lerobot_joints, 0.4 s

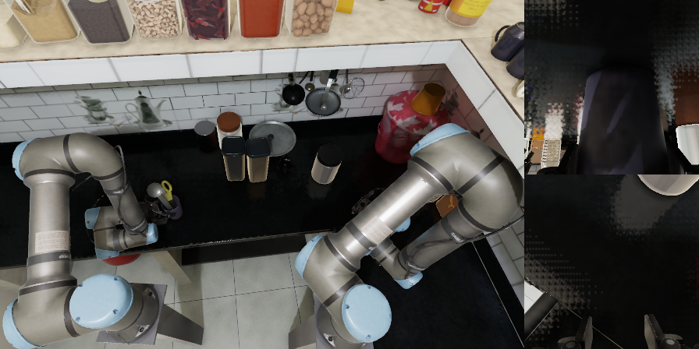R joints 38 -36 140 -205 -65 -100, 435 -469 76, 45 13 -88, 70 -66 26, 49. L joints 106 -13 122 -221 -150 -116, 441 338 70, 43 -76 -48, 87 50 0, 73. Camera -103 -50 1199, 55 0 -84, 4 -100 3
{"right_j1.pos": 38.0, "right_j2.pos": -35.6, "right_j3.pos": 139.6, "right_j4.pos": -204.5, "right_j5.pos": -65.4, "right_j6.pos": -99.9, "right_grip.pos": 56, "left_j1.pos": 106.5, "left_j2.pos": -13.4, "left_j3.pos": 122.1, "left_j4.pos": -221.1, "left_j5.pos": -149.8, "left_j6.pos": -116.0, "left_grip.pos": 84}

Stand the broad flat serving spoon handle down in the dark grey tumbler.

{"right_j1.pos": 18.0, "right_j2.pos": -32.6, "right_j3.pos": 141.2, "right_j4.pos": -203.5, "right_j5.pos": -64.8, "right_j6.pos": -80.7, "right_grip.pos": 56, "left_j1.pos": 106.5, "left_j2.pos": -13.4, "left_j3.pos": 122.1, "left_j4.pos": -221.1, "left_j5.pos": -149.8, "left_j6.pos": -116.0, "left_grip.pos": 38}
